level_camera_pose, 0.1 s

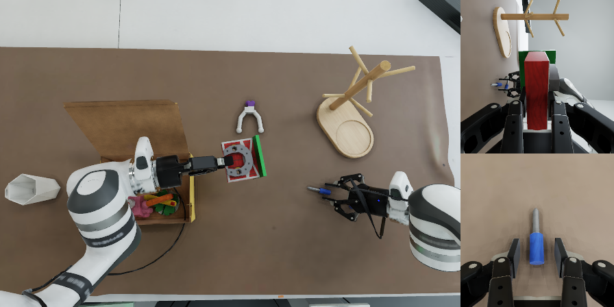R 322 732 -6, -68 71 19, 26 -1 97, 40. L 7 562 66, 98 7 17, 7 -100 2, 28. Camera 751, 2 99 15, 100 -2 0
R580683249432571519526499597040 L502640266598507517507400502028

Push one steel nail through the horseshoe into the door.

R581683248432571519526500596036 L502640267598507517507400502000
